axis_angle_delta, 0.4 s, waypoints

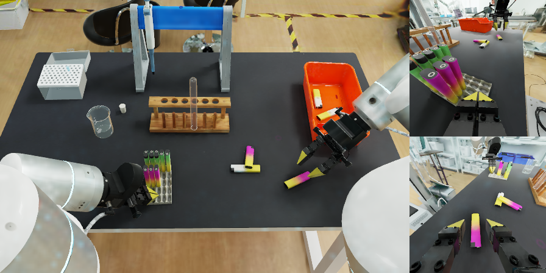R 611 -267 53, -34 68 -65, 90 44 -2, 42. L 550 138 20, 31 -64 -71, -90 -43 -1, 0. Camera 66 24 859, 63 -2 -78, -2 -100 1

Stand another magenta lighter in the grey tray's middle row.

right position: -0.3 0.4 -1.6; rotation: -0.30 -0.94 -0.12 0.6; gripper: 3.1
